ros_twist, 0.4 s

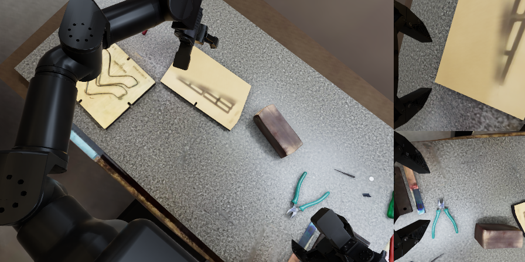R 343 -261 131, 4 25 -97, 99 -14 1, 103. L 600 405 38, 32 14 -94, -42 91 -1, 103. Camera 204 34 930, 16 15 -98, 69 -72 0

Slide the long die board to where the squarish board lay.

right_twist: {linear: {x: 0.000, y: 0.000, z: 0.000}, angular: {x: 0.00, y: 0.00, z: 0.00}}
right_gripper: {position: 0.103}
left_twist: {linear: {x: -0.019, y: -0.007, z: -0.084}, angular: {x: 0.01, y: 0.02, z: -0.03}}
left_gripper: {position: 0.103}
